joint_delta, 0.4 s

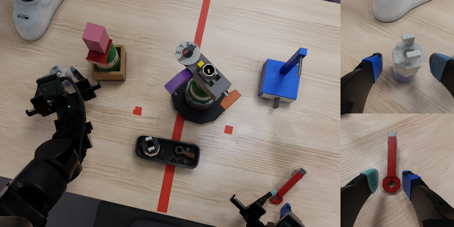R joints -35 6 -8 74 30 -24 40, 138 -226 41, 73 -45 -51, -53 -85 -1, 32. L joints -15 -20 32 44 -58 28 -30, 315 311 45, 75 51 -42, 56 -83 -1, 56. Camera 128 11 821, 19 4 -98, 19 -98 0

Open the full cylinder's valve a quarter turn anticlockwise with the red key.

R500500500500500500500501 L630372530683523444516501
